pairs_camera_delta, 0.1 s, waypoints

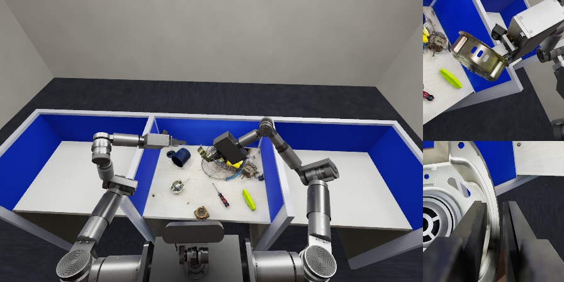R 0 87 992, -76 44 47, 64 66 40, 9. L -141 13 885, 85 7 52, 52 -12 -84, 80. Camera 1292, 0 -66 -75

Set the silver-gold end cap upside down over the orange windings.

R: position x=+33 y=-39 z=-83 rotation rx=-11.3 ry=-4.5 rz=+8.2 grip=-9 | L: position x=+78 y=-26 z=-47 rotation rx=+12.2 ry=+4.2 rz=-6.2
